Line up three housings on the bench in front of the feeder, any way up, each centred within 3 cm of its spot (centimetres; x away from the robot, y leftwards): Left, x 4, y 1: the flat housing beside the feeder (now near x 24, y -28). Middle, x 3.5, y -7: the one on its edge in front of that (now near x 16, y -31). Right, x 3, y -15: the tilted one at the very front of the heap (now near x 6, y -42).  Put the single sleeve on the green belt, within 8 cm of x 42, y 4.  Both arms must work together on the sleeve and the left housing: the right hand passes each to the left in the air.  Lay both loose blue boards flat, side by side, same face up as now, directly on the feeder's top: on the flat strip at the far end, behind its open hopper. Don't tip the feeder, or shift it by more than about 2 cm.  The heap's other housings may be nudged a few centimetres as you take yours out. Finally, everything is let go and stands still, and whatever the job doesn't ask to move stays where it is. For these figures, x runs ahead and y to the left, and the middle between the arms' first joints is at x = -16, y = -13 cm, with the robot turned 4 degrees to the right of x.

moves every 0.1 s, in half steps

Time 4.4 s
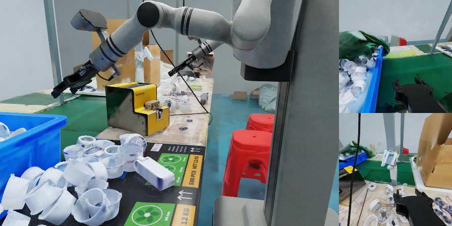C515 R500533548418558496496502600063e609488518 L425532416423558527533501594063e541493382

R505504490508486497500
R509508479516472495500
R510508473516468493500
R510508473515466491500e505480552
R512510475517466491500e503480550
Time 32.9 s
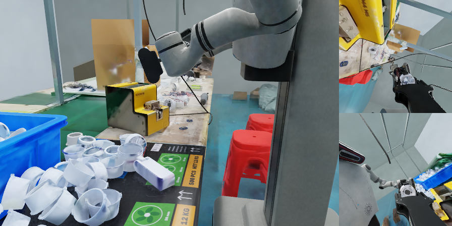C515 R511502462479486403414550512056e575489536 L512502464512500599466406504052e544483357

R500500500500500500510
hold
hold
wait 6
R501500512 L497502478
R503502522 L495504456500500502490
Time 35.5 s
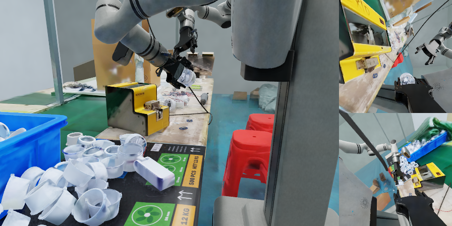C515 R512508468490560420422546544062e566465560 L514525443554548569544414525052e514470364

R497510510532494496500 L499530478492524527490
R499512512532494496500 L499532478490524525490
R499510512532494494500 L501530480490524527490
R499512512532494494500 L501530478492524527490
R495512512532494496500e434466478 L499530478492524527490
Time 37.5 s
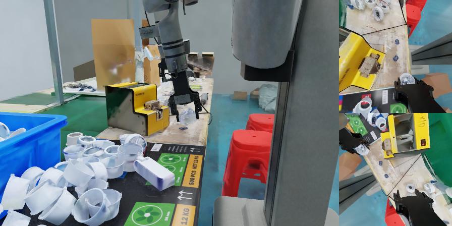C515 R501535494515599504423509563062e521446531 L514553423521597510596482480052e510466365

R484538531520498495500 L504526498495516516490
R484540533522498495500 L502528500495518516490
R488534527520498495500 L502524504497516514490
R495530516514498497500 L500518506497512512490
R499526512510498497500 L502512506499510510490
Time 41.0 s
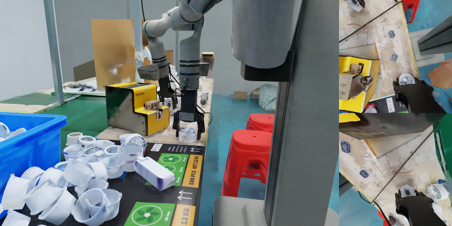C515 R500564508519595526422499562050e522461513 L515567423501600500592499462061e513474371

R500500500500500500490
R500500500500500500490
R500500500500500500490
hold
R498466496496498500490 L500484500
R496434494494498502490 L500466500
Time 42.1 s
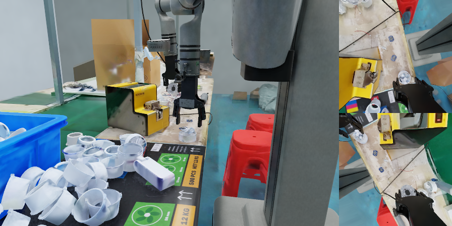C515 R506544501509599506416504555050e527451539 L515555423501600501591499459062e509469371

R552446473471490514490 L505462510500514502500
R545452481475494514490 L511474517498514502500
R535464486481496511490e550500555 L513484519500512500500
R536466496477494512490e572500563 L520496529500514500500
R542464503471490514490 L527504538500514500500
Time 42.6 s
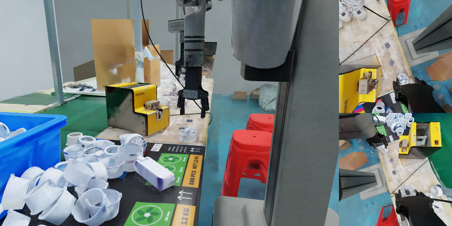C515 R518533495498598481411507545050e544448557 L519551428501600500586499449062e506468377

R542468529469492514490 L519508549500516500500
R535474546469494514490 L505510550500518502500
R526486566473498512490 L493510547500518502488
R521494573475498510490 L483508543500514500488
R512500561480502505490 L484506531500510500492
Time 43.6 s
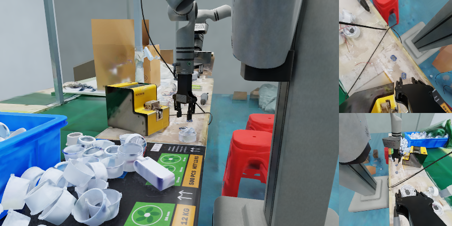C515 R525533520484575435403502526050e587452568 L513559447501600500569499428039e504469395

R493518486484498503490 L496514506500504500500
R489520481486496505490 L500516502500506500500
R491522479488498503490 L500518500
R491516483490496505490 L500514500500502502500
R491514487492496505490 L500512500500504502500e496494504
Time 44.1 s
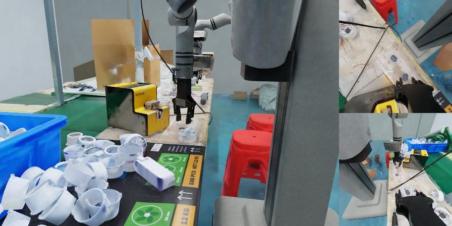C515 R523538517484568428403501523050e584460565 L513562447501600500567500426039e505470396

R493510488 L502510500e494492506
R495508488496498500490 L496506500
R495508492496498502490 L496506498
R495510492494498502490 L498508500498502500500
R495508492494498502490 L498508500
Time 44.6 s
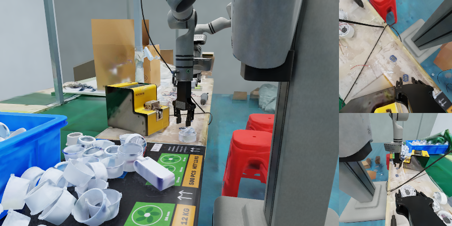C515 R522541516484564425402500521050e582463563 L512564447500600499566499425039e504469397

R495504492 L500504502
R498500494
hold
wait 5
L500506498502504500495
L500512496502504500495
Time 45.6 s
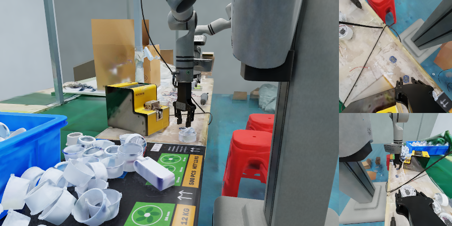C515 R522541515484564425402500521050e581464563 L513565447501600500564500423036e504469397

L497514492
L498512494
L500512498
L500510500
L500506500
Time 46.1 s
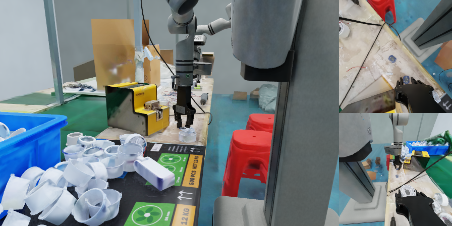C515 R522541515484564425402500521050e581464563 L512568447500600500564500423034e505470396

L500504498
L500506498
L500506498
L500504500e496494504
L500500500
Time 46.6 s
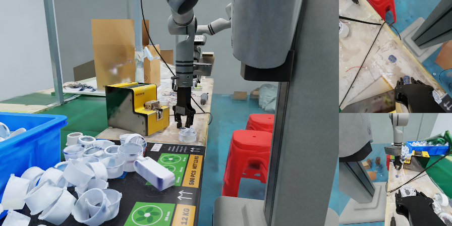C515 R522541515484564425402500521050e581464563 L512569447500600500564500423033e505470397

hold
hold
hold
L500500500500500500480
L500500500500500500480
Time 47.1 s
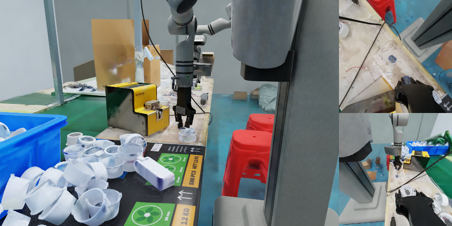C515 R522541515484564425402500521050e581464563 L512569447500600500564500423024e504470397

L498500500500500500487
L498500500500500500493
L498500500500500500493
L498500500500500500493
L498474500
L498450500
L496420498
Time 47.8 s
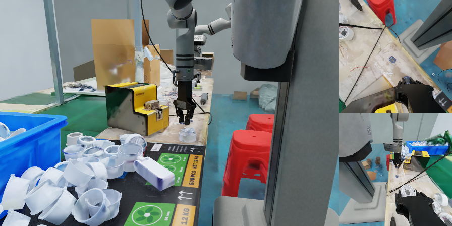C515 R522541515484564425402500521050e581464563 L513561447501600500564499423021e503467396

L494400496
L492436499
L494482498
hold
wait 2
R527474478 L480468505500496502490
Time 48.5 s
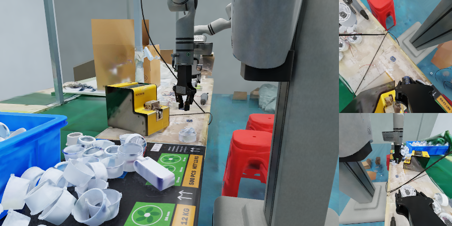C515 R523540513484563424402500521050e582464563 L512550447501600500564499424021e499461396

R553448454 L463436510500492502490
R543464447 L459434513502492504490
R514490445 L466446508500494504490
R500498438 L470450508500494502490
R502500462 L480470507
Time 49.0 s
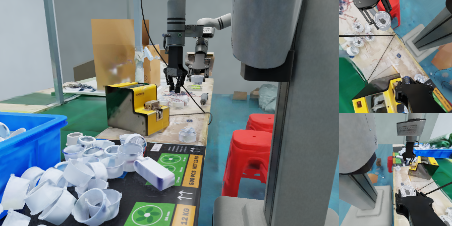C515 R528533498484563424402500521050e591461563 L504536450499600501569501428021e496453397

R496506462 L476472506500496502490
R491514446 L468464508500494500490
R489510429 L461456511502494502490
R491506458 L476472506
R489510461 L472478506500496502490
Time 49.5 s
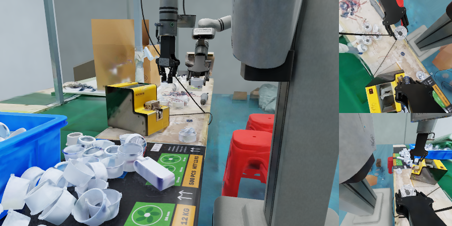C515 R527536486484563424402500521050e589465561 L497529452498600502571502430021e494448398

R487518447 L460474509500494500490
R487516429 L451468513502492502490
R489510459 L470480508
R489510459e489528481 L468486508500496502490
R487520447e482536473 L455484511500494500490
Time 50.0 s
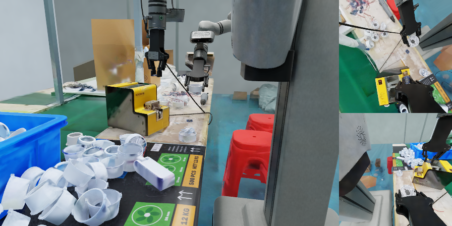C515 R524540472484564425402501522050e584472557 L488524454497600502575503434021e494444400

R485518429 L445482514502492502490
R489510459 L468488508
R489512459 L469492510500496500490
R487522447 L453492513500496500490
R486520431 L445492516502494502490
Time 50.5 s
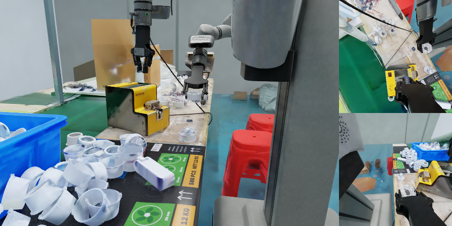C515 R521544458484564425402501521050e578479551 L476521456496600502578504437021e494440404

R489512459 L471496512
R489514459 L471498512502496502490
R485524449 L455498513502494500490
R488518437 L449496513502492502490
R489512457 L469496512
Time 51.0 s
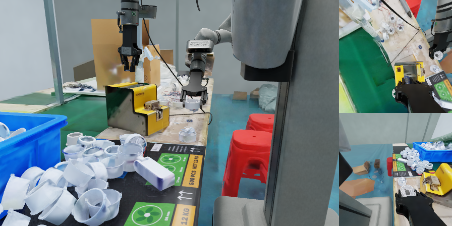C515 R519548445484563424402500521050e573485542 L465520458495600503581506441021e495439410

R494522474 L483508509e507510522
R495530486 L486518507500496500490e507516518
R497528488 L492522503
R495522490 L492514505
R499518492 L492512503
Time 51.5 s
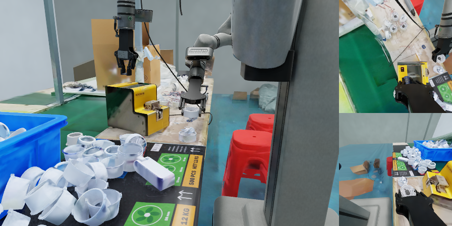C515 R518555442484564425402500521050e571488538 L462524460495600503582506443021e496441414

R500514494 L492510503500498502490
R498512494 L494508502
R498512494 L496508502
R500512494 L494508500
R500512496 L494508500500498500490
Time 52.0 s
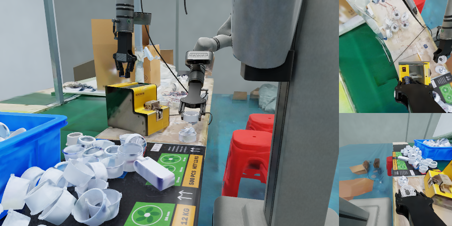C515 R517558440484564424402500521050e571489536 L461526460494600503583506444021e497441415

R500508498 L496506500
hold
hold
hold
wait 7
R500510500 L496504502502500502490
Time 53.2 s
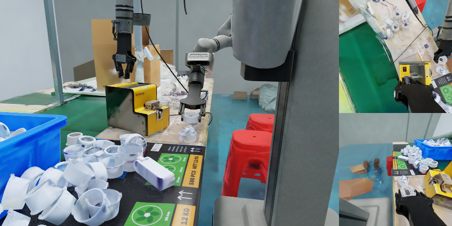C515 R517559440484564425402500521050e571489535 L460527460494600503583507444021e497442415

R500522500 L492510505
R500522498 L494518500
R500516498 L500520500
R500510498 L502516500
R500508500 L500512496
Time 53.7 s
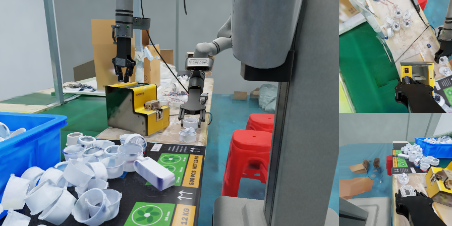C515 R517563440484564425402500521050e570490533 L459530461493600504583508444021e497443416

R500504500500502500514 L500508496500500500514
R500500500500502500513e494496506 L500504498500500500509
R500500498500500500510e492496507 L500502498500500500505
R496500504
R498500504
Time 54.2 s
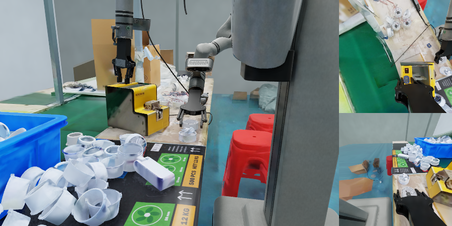C515 R517564440483563424402500521062e570490534 L459530461493600504582508444029e497444416

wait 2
R501468520500498500500 L500480498
R506434536502496502500 L500460498
R507438552507488510500 L511458509500494500509
R512454561509482513500 L525466518500490500509
R510462559509482511500 L529472520500492498506
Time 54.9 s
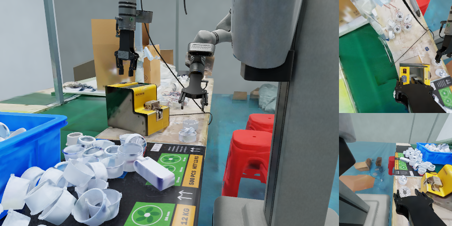C515 R519550449486564425401493512062e571483545 L463523463493600503585508449037e497441415

R512470561509482511500 L533486522500492498500
R514474567509482511500 L540498527500492498500
R515478573509484509500 L546506529500494498500
R509486550506490506500 L529506518
R511486549506488506500 L531508516498498498500
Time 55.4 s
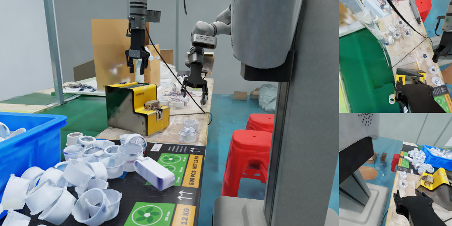C515 R522543463491568427401484497062e572474555 L471523468495600503589506455037e498441418

R514478559507482510500 L539512520498494498500
R513478571509484511500e520466529 L548514525500494498500e511522513
R511486547506490506500e517480517 L531508514e507520508
R515488547506488506500 L535516508500496498500
R514480559507480512500 L545524509498492500500
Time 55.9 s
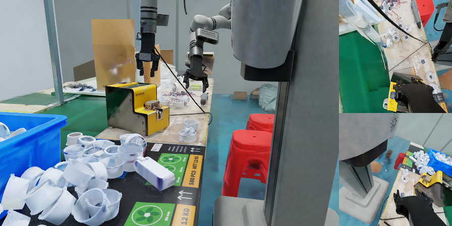C515 R525538477495571430405474481062e575467561 L481526473495600503592506461037e499446420

R514482569509482511500 L551526511498494498500
R514486569509486509500 L548526505500492498500
R515486571507486508500 L546530499500490498500
R515486573507486508500 L548532499498490496500
R509492546504492504500 L528520500
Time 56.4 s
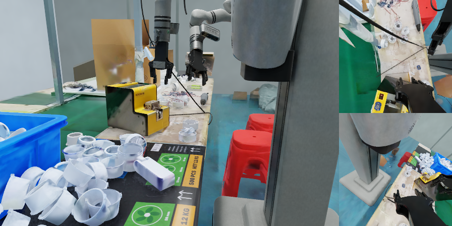C515 R528534493497575434412467466062e579458566 L492533474497600502595504469037e501452420

R507500546504492504500 L526520498500496498500
R506500562507486508500 L534528496500492500500
R507502576508486507500 L546534495498492498500
R505500548504490506500 L530522498
R497506548504490506500 L530522496500496498500e500504496
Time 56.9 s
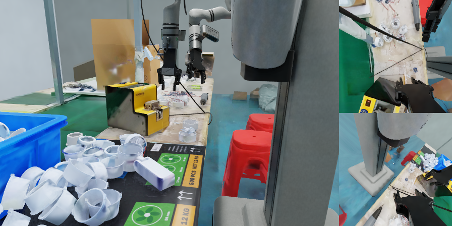C515 R529535507499578437419463455062e580455567 L500539473497600501597503475037e503456420

R490510561505484510500 L538530494500492498500e502508494
R484512567507484510500 L544534491500492498500
R482512561507484510500 L542534493500492498500
R478514562507482512500 L544534493500494498500
R476516562509480511500 L542534493500492498500
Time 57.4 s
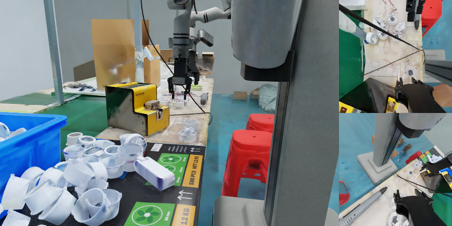C515 R525539525501582442432458440062e574455567 L510548471498600500598502483037e505461419

R484510537505488508500 L528522496e500498502
R482510535505488508500e477512491 L526526496500496498500e500496504
R479516547505484510500 L526530496500492500500
R477518548507486510500 L530532496498492498500
R484512533504490506500 L524526496
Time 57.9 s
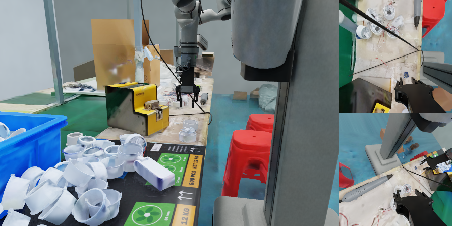C515 R520543536500585447444456430062e567457565 L517555470499600500599501489037e507463420

R489516519502490506500 L514528497500496498500
R493520508502490506500 L508528499500494498500e500496504
R494522504504492504500 L504526500e497490508
R492518505504492504500 L500518502
R494514504502494504500 L500514500500496500500
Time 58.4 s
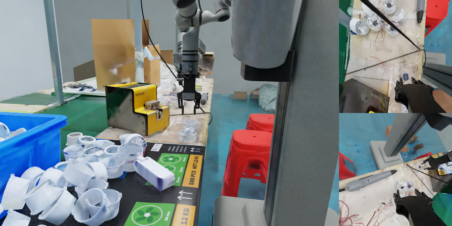C515 R518547539501586449451456424062e564458564 L519561470500600500600500492037e507463421

R496510504500496502500 L504512500
R496510504502496502500 L504514500
R496510500502496502500 L502514500e499488508
R496512502502494504500 L504512500500498500500e497486510
R498508502 L498506500
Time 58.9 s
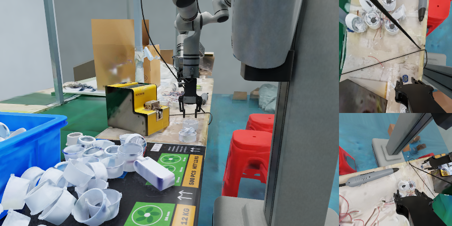C515 R517550540501587451455456422062e563459563 L520564470500600500600500494037e508463422

L498502500
hold
hold
hold
hold
R499526484 L500508498500496500496
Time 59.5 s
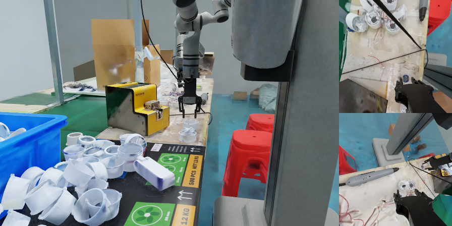C515 R517551540500587451456456422062e562460563 L519565470500600500600500495037e508463422

R498552470 L502516496500490498500
R500542474 L502514494500492498500
R503530480 L502510496
R501532482 L502512498e498492506
R503530482 L500512500e499490508
